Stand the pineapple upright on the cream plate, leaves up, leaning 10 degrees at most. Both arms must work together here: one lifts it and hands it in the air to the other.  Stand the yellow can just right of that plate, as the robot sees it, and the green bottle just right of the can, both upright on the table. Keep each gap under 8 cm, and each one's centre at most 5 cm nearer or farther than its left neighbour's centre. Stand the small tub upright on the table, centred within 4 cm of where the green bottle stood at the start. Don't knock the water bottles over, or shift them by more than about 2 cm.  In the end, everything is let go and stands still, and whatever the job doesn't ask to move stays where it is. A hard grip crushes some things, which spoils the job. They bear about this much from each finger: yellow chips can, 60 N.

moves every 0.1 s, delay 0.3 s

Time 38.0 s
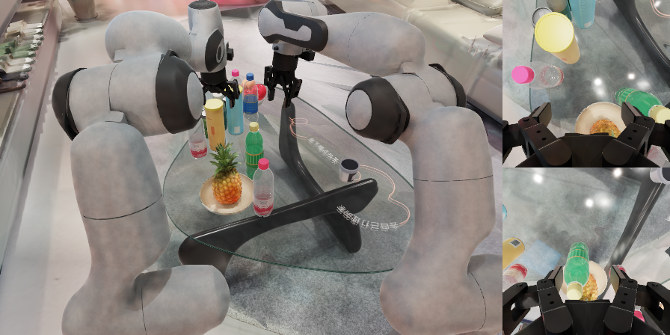C542 R517648487487598488567500426058e566584382 L469652491502598520598502480085e453568362

R494501497 L488513553508497497500
R487501495 L487519553508496497500
R486501494 L489520544506497497500
R477503489 L491521536505498498500
R473503486 L493519529504498498500
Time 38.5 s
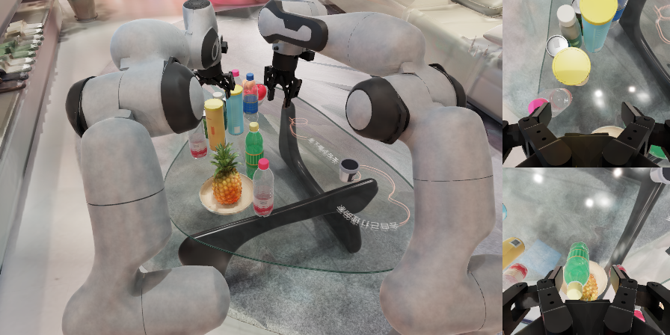C542 R517648487487598488567500426058e566584382 L466652504503596527599502483085e452574370

R472504485 L495515522503499499500
R474504485 L497508516
R479503487 L498503511
R484502489501503498500 L499499508
R489502490501503498500 L499498507
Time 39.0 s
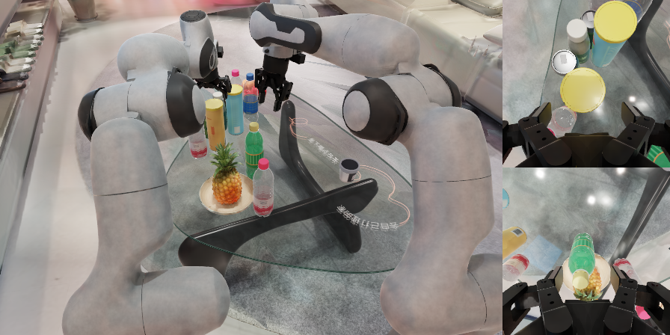C542 R508649484485598487569501428058e564584382 L462661516504595532599501486085e451583378

R491501490501503498500 L498498506
R495500491500502498500 L498499505
R496500491500502498500 L498500504
R496500491500503498500 L499501503
R495501491500503498500 L499502502
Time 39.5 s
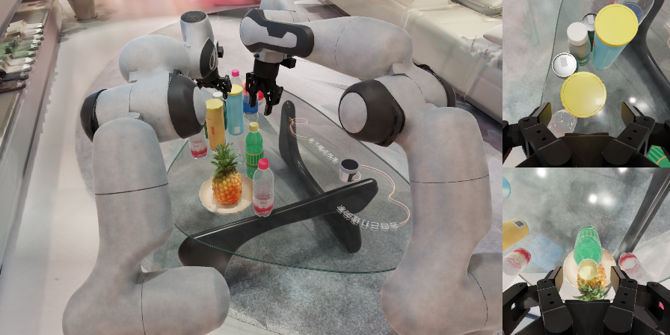C542 R502651482485598488569502428058e562584381 L462661517504594533599501486085e451585379

R495501490500503498500
R496500491500502498500
R498498492500502498500
R500497493500503498500
R501497493500503498500
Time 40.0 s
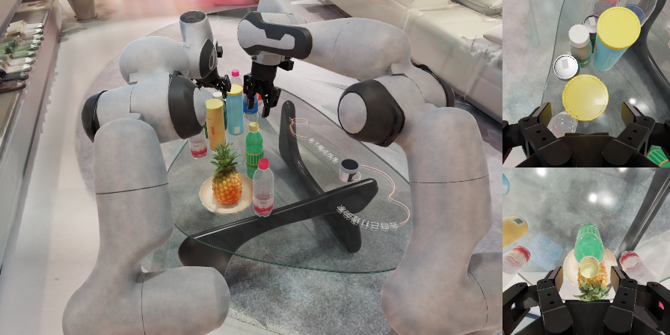C542 R500652481485598488569501428058e561584381 L461661518504594533599501486085e450586380

R501497494500503498500
R501497494501502498500
R501497495
R501498497
R502500499
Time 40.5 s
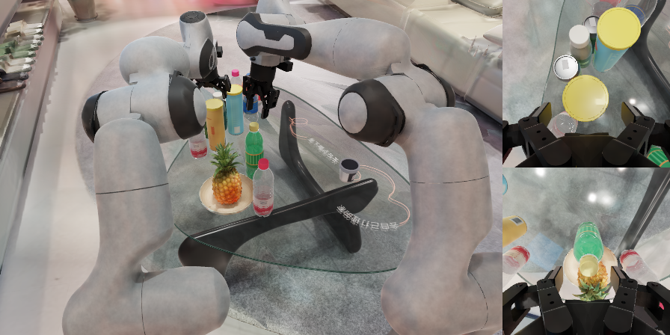C542 R500653480485598487568501427058e561583380 L461661518504594534599501486085e450586380

R503501501
R502502503
R501502503
R500501502
R498501502
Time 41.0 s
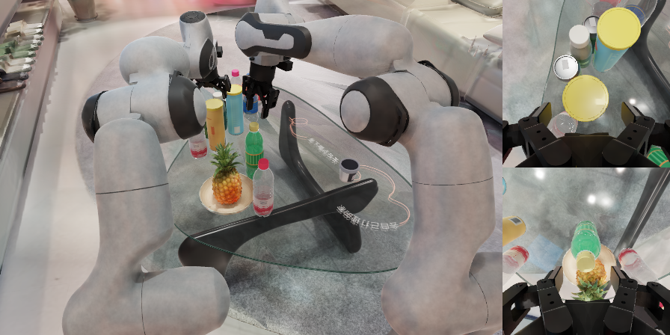C542 R500651479486598488567501426058e561581379 L461661518504594534599501486085e450586380

R498501502
R499501502
R499501502
R500501502
R500501502
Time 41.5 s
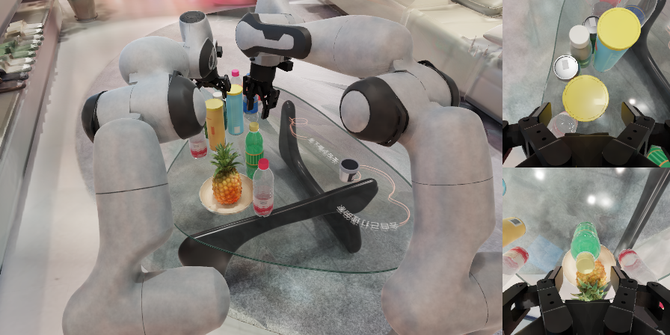C542 R500652479486598488567501426058e561581379 L461661518504594534599500486085e450586380

R500501502
R500501502
R500501502
R500501502
R500501502
R500501502
R499507501
R497512500
R495521499
R494529496
R493533494
R494533492
R496526492
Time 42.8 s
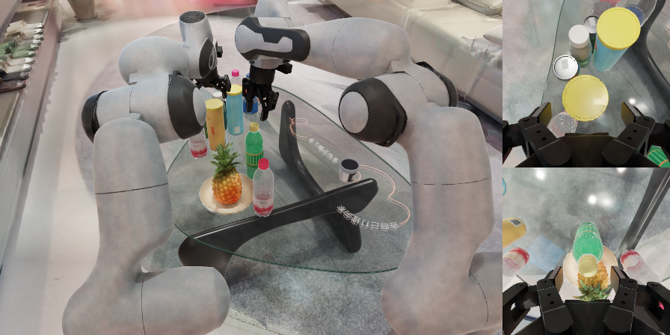C542 R499655480486598489567501426058e561582379 L461661518504594533599500486085e450586380

R498518492
R500509494
R501503495
R501500495
R501499495
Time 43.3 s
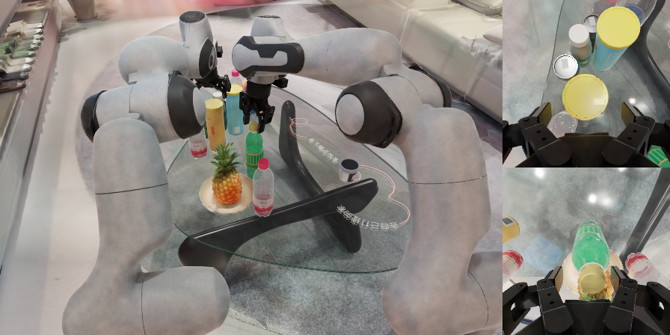C542 R497666479486598488567501426058e560584381 L461661518504594533599500486085e450585379

R501499495
R501499495
R501498495500500499460
R501497496499500499460
R502496496500500499460
R502496497500500500460
R502498497499501500471
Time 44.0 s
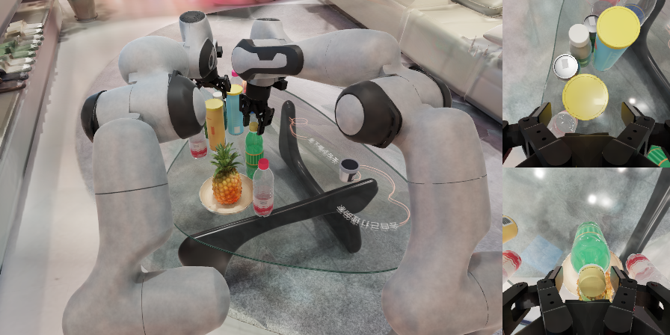C542 R497667478486598488568501426050e560584380 L461661518504594533599500486085e450585379

R501498498499501500472
R501498499500501500473
R501498500500501500473
R500498500
R500498500
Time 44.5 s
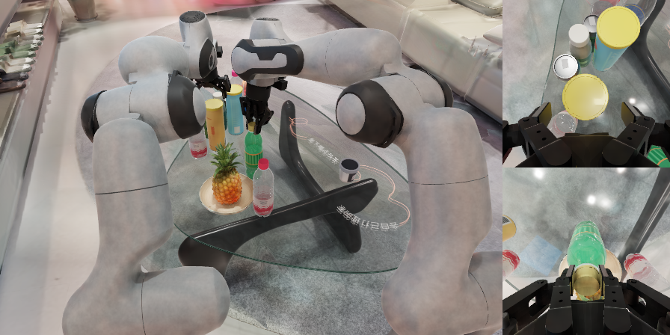C542 R497667477487598488568500427027e560583380 L461661518504594533599500486085e450585379

R500498501
R500498501
R501494501
R502489502
R508482501
R513476499
R525474493
R535474487
